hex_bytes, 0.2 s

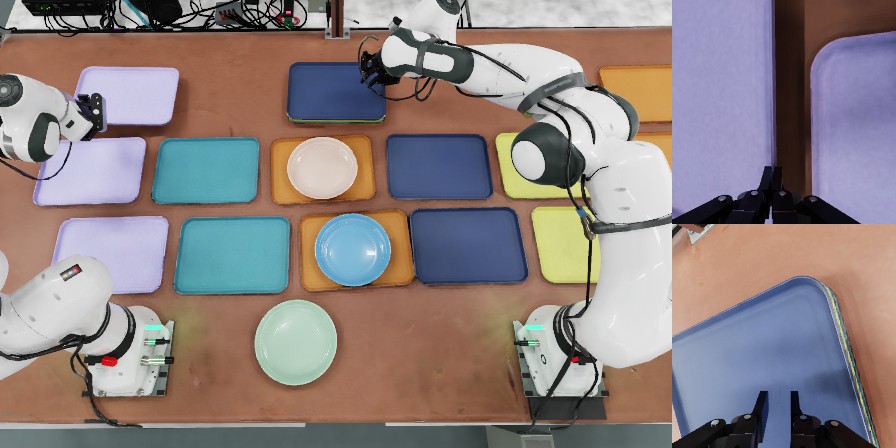R 88 965 826, -43 89 16, 84 46 -28, 22. L -689 975 688, -4 91 41, -1 41 -91, 4. Camera 1043, -1 93 36, 100 1 0

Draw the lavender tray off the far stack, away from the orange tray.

78A9627B77FC74E68EBFE79D82685A7FD80B7F1FFB
